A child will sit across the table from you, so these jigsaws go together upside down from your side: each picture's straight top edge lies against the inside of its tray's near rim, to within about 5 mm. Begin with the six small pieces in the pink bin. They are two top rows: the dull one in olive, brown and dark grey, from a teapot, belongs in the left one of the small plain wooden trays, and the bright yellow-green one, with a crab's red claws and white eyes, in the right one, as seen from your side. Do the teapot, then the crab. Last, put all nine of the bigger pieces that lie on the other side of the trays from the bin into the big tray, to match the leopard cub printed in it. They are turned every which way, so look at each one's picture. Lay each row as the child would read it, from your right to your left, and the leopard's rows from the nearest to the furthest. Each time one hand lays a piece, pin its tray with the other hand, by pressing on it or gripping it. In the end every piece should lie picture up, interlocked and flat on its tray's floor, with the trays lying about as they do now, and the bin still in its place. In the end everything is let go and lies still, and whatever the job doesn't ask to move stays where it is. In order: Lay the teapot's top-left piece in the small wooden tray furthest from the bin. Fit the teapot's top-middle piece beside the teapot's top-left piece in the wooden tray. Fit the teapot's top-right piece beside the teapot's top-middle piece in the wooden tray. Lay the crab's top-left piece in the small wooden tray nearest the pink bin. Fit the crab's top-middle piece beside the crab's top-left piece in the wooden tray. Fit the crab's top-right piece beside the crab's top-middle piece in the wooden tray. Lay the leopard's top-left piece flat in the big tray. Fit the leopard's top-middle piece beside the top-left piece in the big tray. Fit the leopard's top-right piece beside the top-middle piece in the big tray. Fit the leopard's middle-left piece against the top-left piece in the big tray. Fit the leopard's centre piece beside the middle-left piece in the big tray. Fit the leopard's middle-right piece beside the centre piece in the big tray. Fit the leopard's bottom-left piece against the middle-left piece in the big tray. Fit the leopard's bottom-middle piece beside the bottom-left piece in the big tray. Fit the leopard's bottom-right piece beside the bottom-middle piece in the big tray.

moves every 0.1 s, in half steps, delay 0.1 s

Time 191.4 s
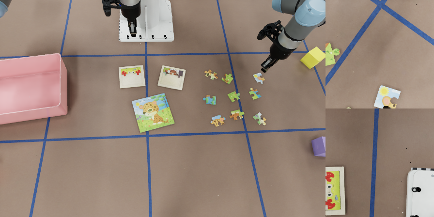C565 R476679419499600500489500599001 L617688383500600501578500563000

hold
R502502494498498498500
R509508478494494494500
R516516453489486489500
R522526421481478483500
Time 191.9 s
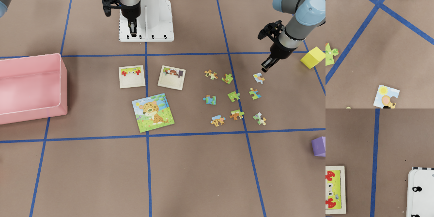C565 R476680418500600500488500599001 L617688383500600500579500562000

R528534389473470479500
R529536359465464474500
R526536335457460470500
R519530317449456469500
R510522304443456471500
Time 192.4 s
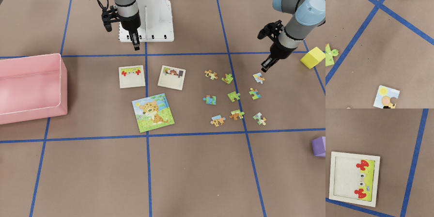C565 R480684401513598486474517595001 L617688383500600500579500562000

R496510300439456473500
R482500301437458477500
R470490310437462481500
R461484328441466485500
R456480350447472487500
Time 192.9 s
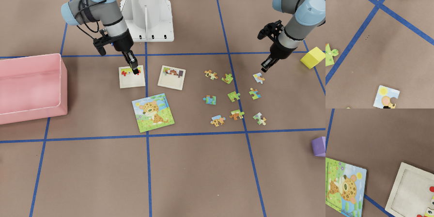C565 R480686372532587463459548577001 L617688383500600500579500562000

R458480378454478492500
R465482410466486494500
R475488443478492497500
R484492467488496499500
R491496482494498500500
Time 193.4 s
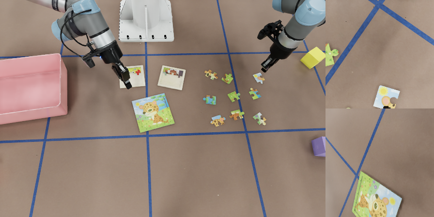C565 R475683355541576449454565560001 L617688383500600500579500562000

R495500490
R496500494
R498502498
hold
hold
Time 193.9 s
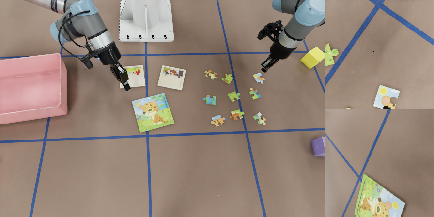C565 R474683353541575448454567559001 L617688383500600500579500562000

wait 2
L500500500500500500540
L500500500500500500540
L500500500500500500540
L500500500500500500540
L500500500500500500537
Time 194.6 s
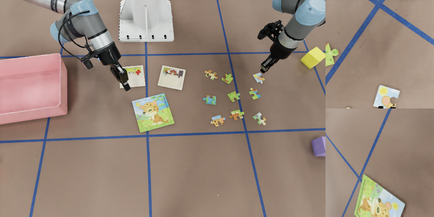C565 R474683353541575448454567559001 L617688383500600500579500562022

L500500500500500500521
L500500500500500500512
L500500500500500500512
hold
hold
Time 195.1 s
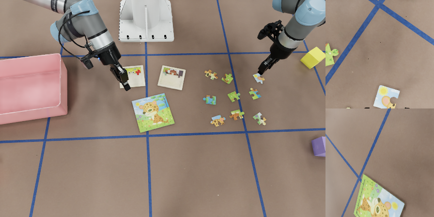C565 R474683353541575448454566559001 L617688383500600500579500562051

hold
R506518492
R515560479
R524600467
R526608463
R520586469
R513558479
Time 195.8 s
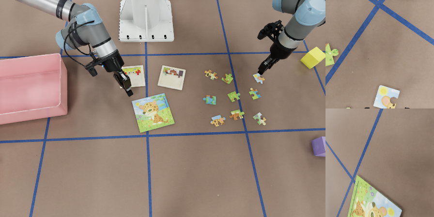C565 R476692350541575448454566559001 L617688383500600500579500562051

R507532486
R502516492
R500506496
R500502496
hold
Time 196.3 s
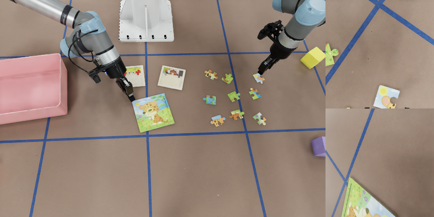C565 R478698349541575448454566559001 L617688383500600500579500562051

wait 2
R500502500
R500504502
R500506502
R500508502
R500508502
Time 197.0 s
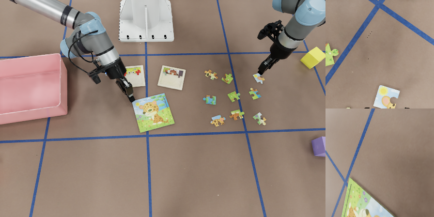C565 R478698348541575448454567559001 L617688383500600500579500562051

R500508502
R500508502
R500508502
R500508502
R500508502
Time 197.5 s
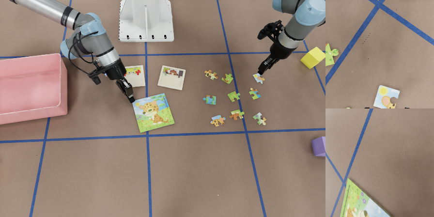C565 R477699348541575448454567559001 L617688383500600500579500562051

R502508504
R502508504
R500506504
R500506504
R500506504
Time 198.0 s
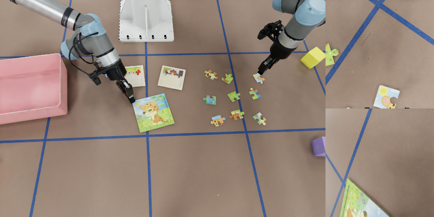C565 R478700348542574448454567559001 L617688383500600500579500562051

R500506504
R498506504
R498506504
R498506506
R498506506
R498506506
R498506506
R498506506
R498506506
R498506506
R498504502
R500502500
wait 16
R500502500
hold
hold
hold
hold
hold
hold
L502514496500510500500
L509544488500534500500
L515572481500558500500
L515580479500564500500
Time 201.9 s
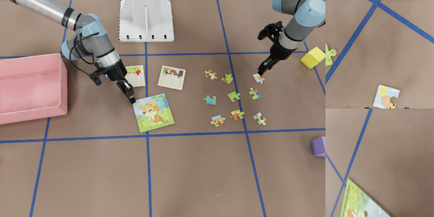C565 R478700347542574448454567559000 L618690382500600500582500558051

L511564485500552500500
L507544490500536500500
L502524494500520500500
L500512498500510500500
L500506500
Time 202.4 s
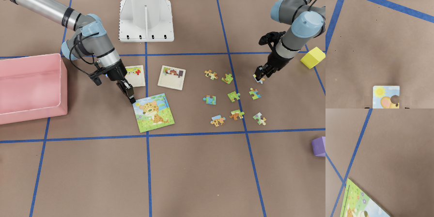C565 R478700347542574448454567559000 L619698380500600500593500537051

hold
hold
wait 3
L498506504
L495516512
L493520516
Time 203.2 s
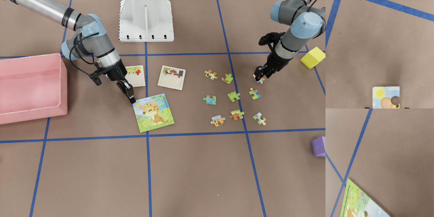C565 R478700347542574448454567559000 L619699380500600500594500535051

L495518514
L497514512
L500508508
L502504504
L504502502
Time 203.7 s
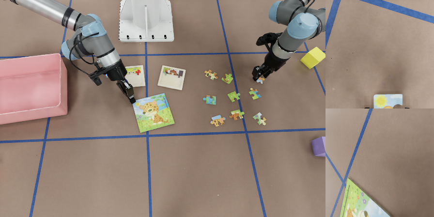C565 R478700347542574448454567559000 L618701382500600500594500535051

hold
hold
hold
L502500500
L500502500
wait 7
L498502500
hold
hold
hold
hold
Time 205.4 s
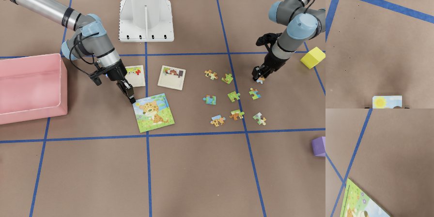C565 R478700347542574448454567559000 L618702382500600500593500536051

hold
hold
hold
L500502500
hold
hold
hold
hold
hold
hold
hold
hold
hold
hold
hold
hold
L500502500
hold
hold
hold
hold
hold
hold
hold
hold
hold
hold
hold
hold
hold
hold
hold
hold
L500502500
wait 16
L502500500
L502496500
L502496500
L502496500
L502496500
L502496500
L502496500
hold
hold
hold
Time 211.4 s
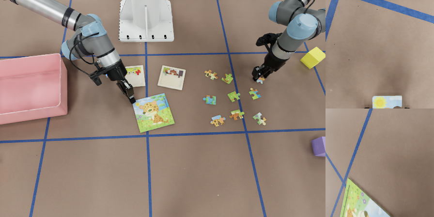C565 R478700347542574448454567559000 L618702382500600500593500536052

hold
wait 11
L500500500500500500460
L500500500500500500460
L500500500500500500460
hold
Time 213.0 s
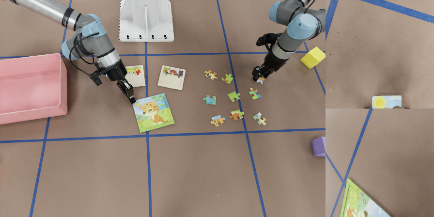C565 R478700347542574448454567559000 L618702382500600500593500536045

L500500500500500500462
L500500500500500500462
L500500500500500500462
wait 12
L500496500500496500490
L500484498500486500490
L500468496500470500490
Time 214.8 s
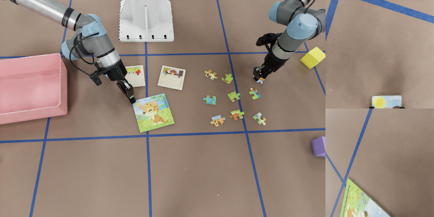C565 R478700347542574448454567559000 L618702382500600500593500536038

L500446494500450500490
L502426494500432500490
L502408494500416500490
L502396496500404500490
L502388498500398500490
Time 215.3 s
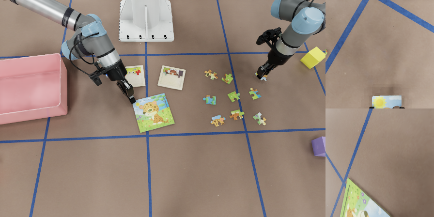C565 R478700347542574448454567559000 L618694381500600500580500560038

L502384502500396500490
L502388504500400500490
L502398506500410500490
L502412506500424500490
L502434506500442500490
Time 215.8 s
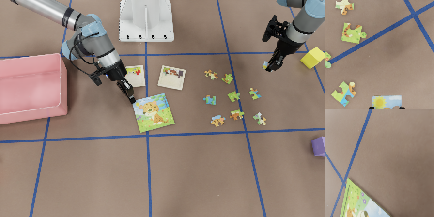C565 R478700347542574448454567559000 L618678381500600500540500591038

L502456504500462500490
L502474502500478500490
L502486502500488500490
L502492500
L502496500
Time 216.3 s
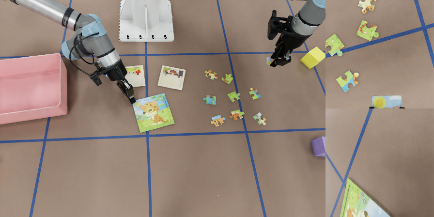C565 R478700347542574448454567559000 L618671382500600500522500598038

hold
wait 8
L494504496500502500490
L479518483500508500490
L456536462500516500490
L423560436500528500490
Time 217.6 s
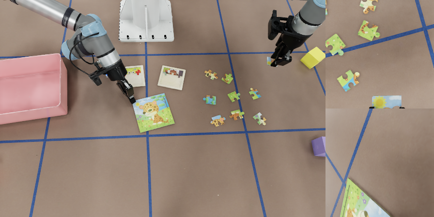C565 R478700347542574448454567559000 L618671381500600500521500598038

L386580412500538498490
L345594390500548498490
L304604376500558498490
L337580400500546500490
L303578396500552500490
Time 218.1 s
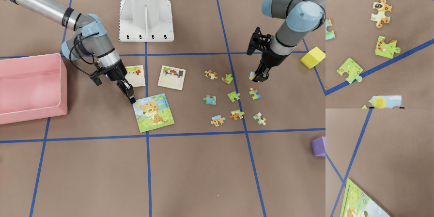C565 R478700347542574448454567559000 L600683368500600500541500591038

L269572396500556500490
L308556418500546500490
L268552416500554500490
L234540420500558500490
L281528439500548500490
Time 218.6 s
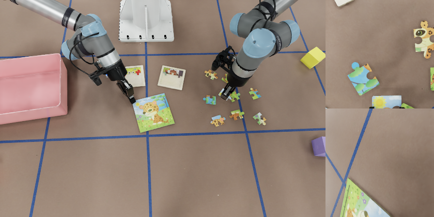C565 R478700347542574448454567559000 L570693353500600500563500577038

L245516441500552500490
L222502450502556500490
L276496464502544500490
L253482471500548500490
L249470481500548500490
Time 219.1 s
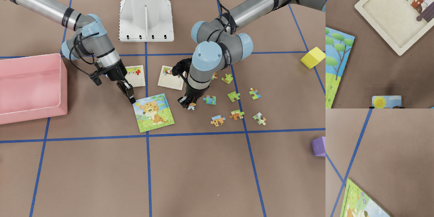C565 R478700347542574448454567559000 L532695344500600500582500557038

L302472488500538500490
L298464494500538500490
L312458500500536500490
L328458503500534500490
L360462505500528500490
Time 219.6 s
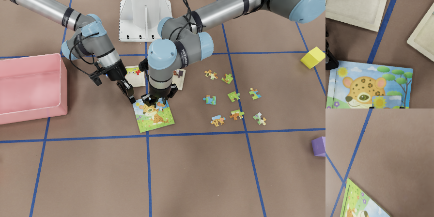C565 R478700347542574448454567559000 L501691342500600500592500539038

L404474505500518500490
L442484505500510500490
L468492504
L484496503
L492498502
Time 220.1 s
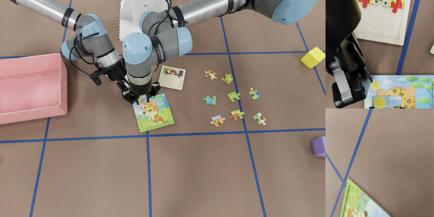C565 R478700347542574448454567559000 L487687342500600500595500530038

L494498502
L496500502
hold
hold
hold
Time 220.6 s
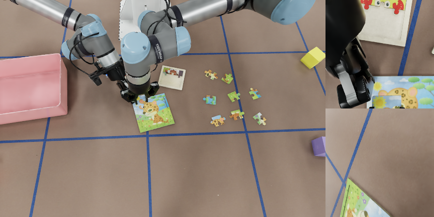C565 R478700347542574448454567559000 L486687343500600500595500530038

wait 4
L500522500
L496566504
L494588506
L494578506
L494554504
L496530502
L498516502
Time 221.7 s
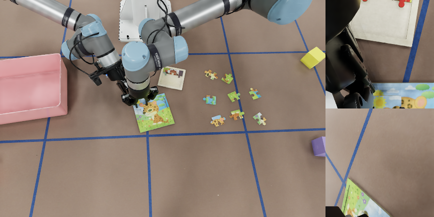C565 R478700347542574448454567559000 L486697343500600500595500530038

L498506502
hold
L498496502
L498494502
L498494502
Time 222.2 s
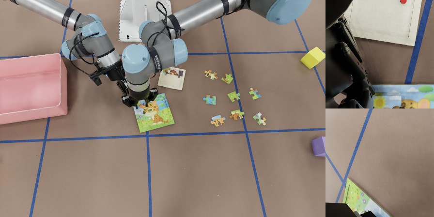C565 R478700347542575448454567559000 L486699343500600500595500530038

L498494502
L498494502
L498494502
L498492502
L498492502
L498498502
L498508502
L498514502
L498512502
L500506500
hold
L502498498
L504498498
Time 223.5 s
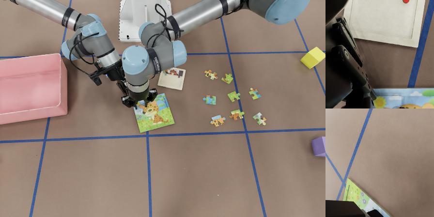C565 R478700347542575448454567559000 L485701344500600500595500530038

L504496498
L504496498
L504496498
L504496498
L504496498
L504496498
L504496498
L504496498
L504496498
L504496498
L504496498
L504496498
L504496498
L504496498
L504496498
L504496498
L504496498
L504496498
L504496498
L504496498
L504496498
L504496498
L504496498
L504496498
L504496498
L504496498
L504496498
L504496498
L504496498
L504496498
L504496498
L504496498
L504496498
L504496498
L504496498
L504496498
L504496498
L504496498500502500490
L504496498
L504496498
L504496498
L504496498
L504496498
L506496498
L506496498
L506496498
L506496498
L506496498
L506496498
L506496498
L506496498
L506496498
L506496498
L506496498
L506496498
L506496498
L506496498
L506496498
L506496498
L506496498
L506496498
L506496498
L506496498
L506496498
L506496498
L506496498
L506496498
L506496498
L506496498
L506496498
L506496498
L506496498
L506496498
L506496498
L506496498
L506496498
L506496498
L506496498
L506496498
L506496498
L506496498
L504496498
L504496498
L504496498
L504496498
L504496498
L504496498
L504496498
L504496498
L504496498
L504496498
L504496498
L504496498
L504496498
L504496498
L504496498
L506496498
L506496498
L506496498
L506496498
L506496498
L506496498
L506496498
L506496498
L506496498
L506496498
L506496498
L506496498
L506496498
L506496498
L506496498
L506496498
L506496498
L506496498
L506496498
L506496498
L506496498
L506496498
L506496498
L506496498
L506496498
L506496498
L506496498
L506496498
L506496498
L504496498
L504496498
L504496498
L504496498
L504496498
L504496498
L504496498
L504496498
L504496498
L504496498
L504496498
L504496498
L504496498
L504496498
L504496498
L504496498
L504496498
L504496498
L506496498
L506496498
L506496498
L506496498
L506496498
L506496498
L506496498
L506496498
L506496498
L506496498
L506496498
L506496498
L506496498
L506496498
L506496498
L506496498
L506496498
L506496498
L506496498
L506496498
L506496498
L506496498
L506496498
L506496498
L506496498
L504496498
L504496498
L504496498
L504496498
L504496498
L504496498
L504496498
L504496498
L504496498
L504496498
L504496498
L504496498
L504496498
L506496498
L506496498
L506496498
L504496498
L504496498
L504496498
L506496498
L506496498
L506496498
L506496498
L506496498
L506496498
L506496498
L506496498
L506496498
L506496498
L506496498
L506496498
L506496498
L506496498
L506496498
L506496498
L506496498
L506496498
L506496498
L506496498
L506496498
L506496498
L506496498
L506496498
L506496498
L506496498
L506496498
L506496498
L506496498
L506496498
L506496498
L506496498
L506496498
L506496498
L506496498
L506496498
L506496498
L506496498
L506496498
L506496498
L506496498
L506496498
L506496498
L506496498
L506496498
L506496498
L506496498
L506496498
L506496498
L506496498
L506496498
L506496498
L506496498
L506496498
L506496498
L506496498
L506496498
L506496498
L506496498
L506496498
L506496498
L506496498
L506496498
L506496498
L506496498
L506496498
L506496498
L506496498
L506496498
L506496498500500500515
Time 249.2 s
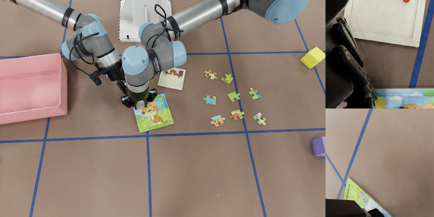C565 R478700347541575448454567559000 L485701343500600500596500529038

L504498498500500500515
L502498500500500500515
L500500500500500500515
L500500500500500500514
hold
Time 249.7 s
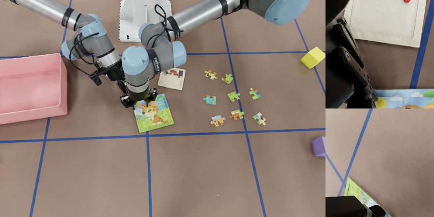C565 R478700347541575448454567559000 L485702344499600500596501529053

L502496498
L502496498
L502496498
L504496498
L504496498
L504496498
L504496498
L504496498
L504496498
L504496498
L504496498
L504496498
L502468498500488498500
L500418498500468498500
L500390500500456498500
L500400498500462498500
L506424494500472498500
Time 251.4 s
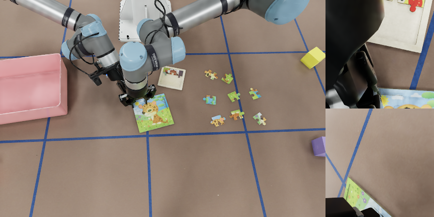C565 R478700347541575448454567559000 L483696344500600500593500538053

L508454496500484498500
L508474494500490498500
L508484494
L506488494
L506490494
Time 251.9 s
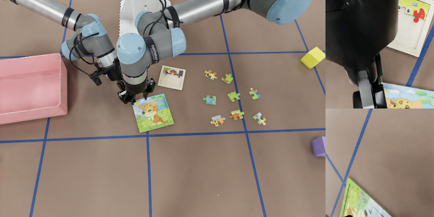C565 R478700347542575448454567559000 L484689344500600501589499546053

L504494496
L502498496
L502500498
hold
hold
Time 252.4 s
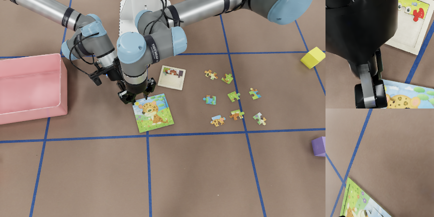C565 R478700347542575448454567559000 L484688343501600500588499547053

L500504502
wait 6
R496496504496504498500
R494488508492508496500
R491482510490510493500
R493484510492510494500
R498484508494506494500
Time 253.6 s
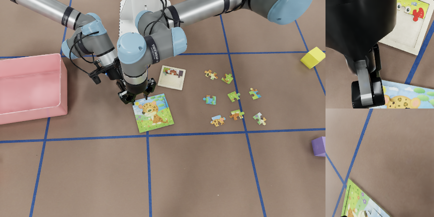C565 R477699348541573445456568558001 L484688344501600500588499547053

R500490504496504496500
R500494504
R500496502
R502496502
R502496502
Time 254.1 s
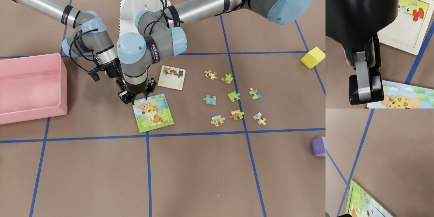C565 R477698348541571443458570558001 L484688344501600500588499547053

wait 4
R500504500
R500506500
R500508500
R498510500
R500510500
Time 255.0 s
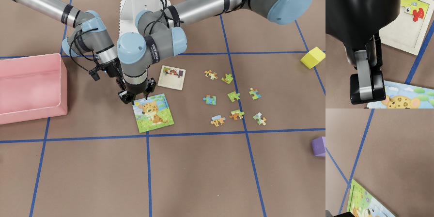C565 R477698349541571443459571558001 L484688344501600500588499547053

R500510500
R500510500
R500510498
R500510498
R500510498
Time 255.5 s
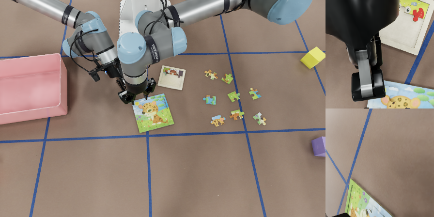C565 R477699349541571443459571558001 L484688344501600500588499547053

R500510498
R500510500
R498508500
R498508500
R498506500
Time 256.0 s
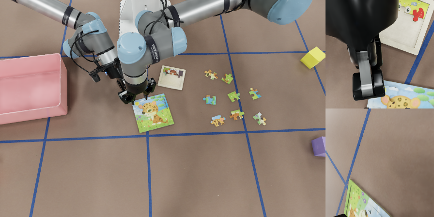C565 R477700348541570442459571558001 L484688344501600500588499547053

R498506500
R498506500
R498506500
R498506500
R498506500
R498506500
R498506500
R498506500
R498506500
R498506500
R498504500
R500502500
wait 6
L500500500500500500460
L500500500500500500460
L500500500500500500460
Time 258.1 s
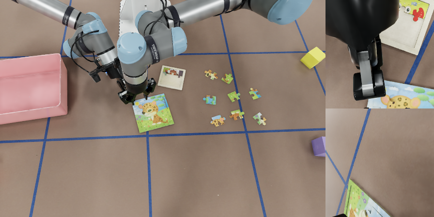C565 R477700348541571442459571558000 L484688344501600500588499547053

hold
L500500500500500500461
L500500500500500500477
L500500500500500500487
L500500500500500500487
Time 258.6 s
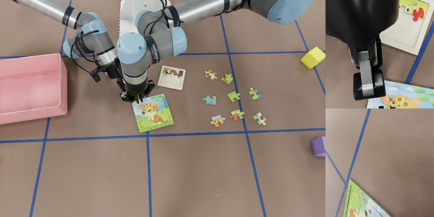C565 R477700348541571442459571558000 L484688344501600500588499547008

hold
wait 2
L502520500502512502500
L506556500506532506500
L508574500508542508500
L510568501506536506500
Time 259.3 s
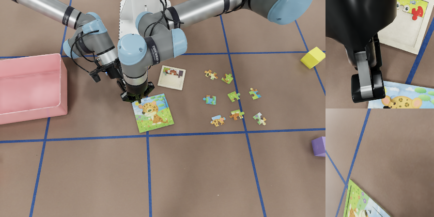C565 R477700348541571442459571558000 L484690344500600501590500543000

L510550501504526504500
L508530500502514502500
L506516500502508502500
L504510502
L504506502
